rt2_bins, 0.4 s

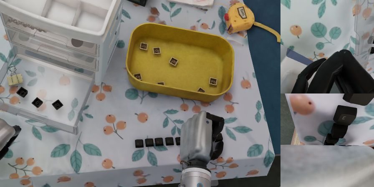R 278 -285 6, 17 -65 -74, 97 25 0, 24, tips -11 98 112, -27 120 138, -27 80 81, -39 88 64, -56 85 55. L 262 165 39, 5 -35 -93, 78 -57 26, 0, tips 1 100 105, 23 106 135, 24 80 83, 37 88 66, 53 88 56. Camera 2 9 866, 41 -13 -90, -7 -99 11

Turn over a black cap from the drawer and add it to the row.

0 128 128 128 128 128 128 178 128 128 128 128 128 128 128 128 128 128 128 128 128 128 128 126 129 124 128 128 128 255 128 128 127 128 128 128 128 128 128 128 128 128 128 128 128
